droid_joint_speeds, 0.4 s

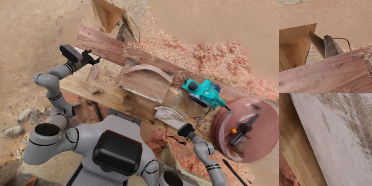R joints 4 50 -145 -105 -121 -50 150, 110 -456 15, -7 -14 -99, 90 -43 0, 41. L joints 0 -118 57 117 141 95 -147, 341 328 126, 57 -15 -81, -29 -96 -3, 64. Camera 313 14 908, -9 -4 -99, 39 -92 0

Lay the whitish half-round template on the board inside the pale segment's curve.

[0.23, 0.15, -0.03, -0.37, -0.28, -0.52, 0.39, 1.00, 0.00, 0.00, 0.00, 0.00, 0.00, 0.00, 0.00, 0.00]
